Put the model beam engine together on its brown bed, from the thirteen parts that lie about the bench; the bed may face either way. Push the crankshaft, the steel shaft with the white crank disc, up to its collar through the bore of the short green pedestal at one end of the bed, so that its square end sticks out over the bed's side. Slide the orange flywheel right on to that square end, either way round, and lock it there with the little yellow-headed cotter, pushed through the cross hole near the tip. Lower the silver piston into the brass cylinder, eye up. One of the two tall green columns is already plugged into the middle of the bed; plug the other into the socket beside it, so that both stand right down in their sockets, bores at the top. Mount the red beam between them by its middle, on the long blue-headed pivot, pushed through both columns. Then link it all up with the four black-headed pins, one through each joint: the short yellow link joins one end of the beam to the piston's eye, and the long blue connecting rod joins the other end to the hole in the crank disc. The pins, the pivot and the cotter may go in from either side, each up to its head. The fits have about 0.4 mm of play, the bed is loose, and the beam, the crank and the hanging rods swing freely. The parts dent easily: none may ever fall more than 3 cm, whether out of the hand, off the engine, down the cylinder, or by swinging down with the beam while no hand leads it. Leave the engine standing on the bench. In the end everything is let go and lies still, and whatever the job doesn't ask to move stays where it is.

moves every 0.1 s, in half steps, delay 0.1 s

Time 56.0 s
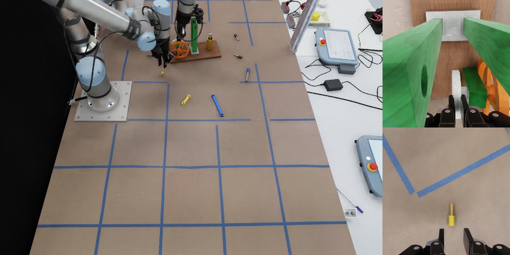C559 R464743490493599488413500549028 L485730523479598497516500401011

R498552494
R498552494
R498548494
R498538496
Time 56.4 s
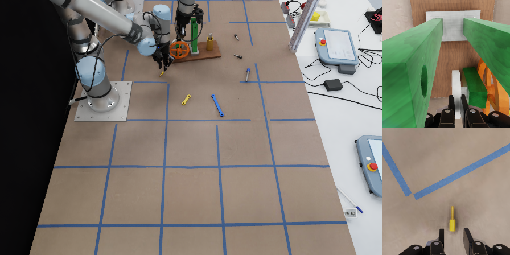C559 R464749490493599488413500549028 L485730523479598497516500401011

R500530496
R500520498500502500472
R500512498500502500472
R500506498500502500472
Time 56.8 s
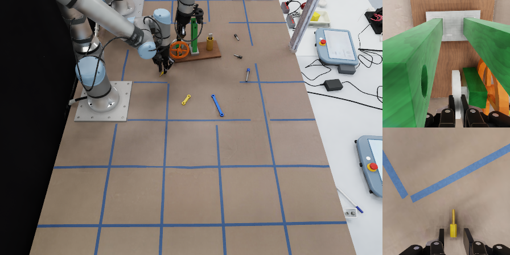C559 R464753489493599488413500549028 L485730523479598497516500401011

hold
R500500500500500500486
R500500500500500500493
R500500500500500500493
